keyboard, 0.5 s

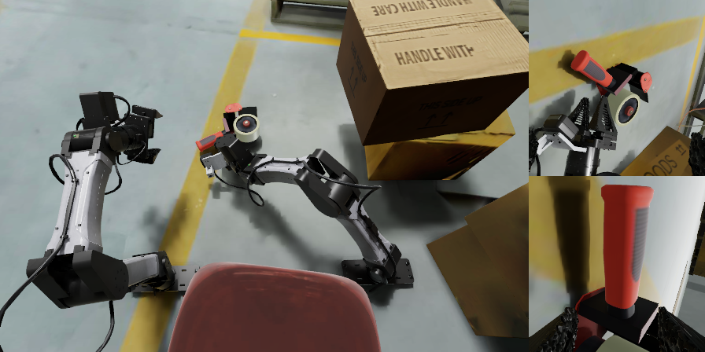R -157 812 545, -46 49 74, -28 -87 40, 52. L -302 618 456, 22 73 65, 18 -68 71, 94. Camera 881, -1 89 46, 100 1 0

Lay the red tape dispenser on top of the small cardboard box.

R> a16 f16 w24 x1
